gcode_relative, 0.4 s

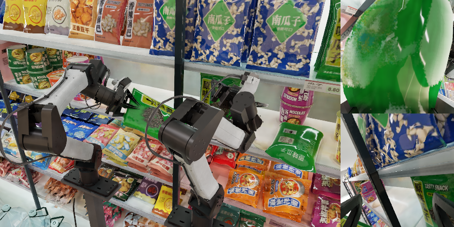R 302 -160 262, 69 67 28, 72 -59 -36, 90. L 162 110 171, 44 -73 -52, -15 -63 76, 45. Camera -536 -372 605, 79 39 -47, 44 -90 0

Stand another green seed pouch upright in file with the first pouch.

T1 G91 G1 X-17.7 Y0.4 Z22.7 A5.8 B0.0 C-1.5 S90.4
T2 G91 G1 X6.7 Y-13.0 Z33.8 A-4.7 B-15.0 C-1.8 S1.2
